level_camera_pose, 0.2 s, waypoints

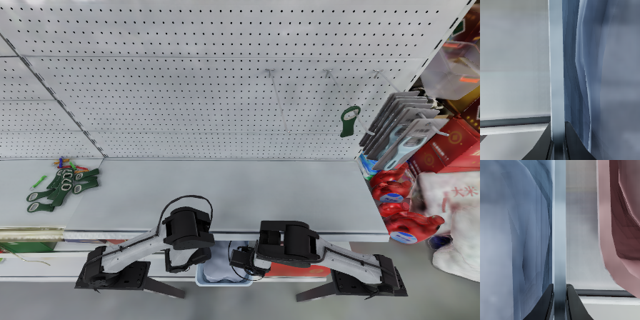R 50 959 237, -6 85 53, 100 7 0, 8. L -186 966 231, 15 88 44, 99 -17 -1, 6. Camera 726, 0 79 62, 100 0 0
R512740309494585553600507500008 L453742308515588544599483499006

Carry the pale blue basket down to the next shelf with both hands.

R509742310489587549599514499000 L448742310511587549599488500000
